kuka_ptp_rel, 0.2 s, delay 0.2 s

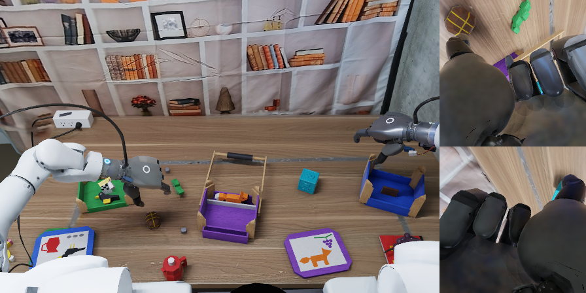R joints -20 -76 -37 -69 -44 52 -3, 594 -417 203, 31 -5 -95, -87 -42 -26, 71, tips -70 -124 233, -69 -209 232, -28 -136 138, -7 -141 132, 7 -152 120. L joints 20 64 39 -90 81 -58 21, 518 231 122, 37 9 -93, 45 -89 10, 64, tips -74 130 222, -74 206 222, -32 148 126, -15 158 120, 5 162 111. Camera -182 47 963, 73 -2 -68, -4 -100 -1

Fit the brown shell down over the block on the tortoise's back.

R: GRIP(72.3)
L: PTP_REL {A1 0.02, A2 -0.58, A3 1.55, A4 -0.08, A5 4.95, A6 1.70, A7 2.77}
L: GRIP(66.9)
